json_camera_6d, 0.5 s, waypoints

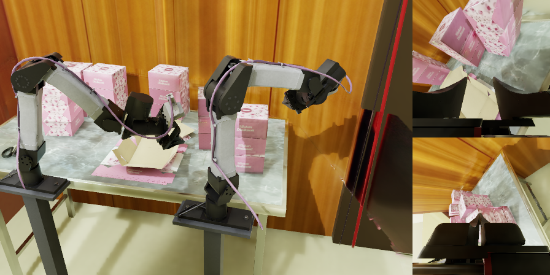R 264 -120 1236, -7 -9 99, 47 88 11, 0. L -92 -16 1254, 80 -2 60, 36 80 -47, 64. Camera 760, 0 -87 -50
{"right": {"position": [0.264, -0.120, 1.236], "rotation": [0.880, -0.474, 0.021, 0.469, 0.876, 0.112], "gripper": 0.000}, "left": {"position": [-0.092, -0.016, 1.254], "rotation": [0.473, -0.593, -0.652, 0.365, 0.805, -0.468], "gripper": 0.064}}

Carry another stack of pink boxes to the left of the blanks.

{"right": {"position": [0.263, 0.012, 1.258], "rotation": [0.882, -0.471, 0.021, 0.467, 0.880, 0.088], "gripper": 0.000}, "left": {"position": [-0.004, 0.046, 1.244], "rotation": [0.429, -0.581, -0.692, 0.394, 0.809, -0.436], "gripper": 0.064}}
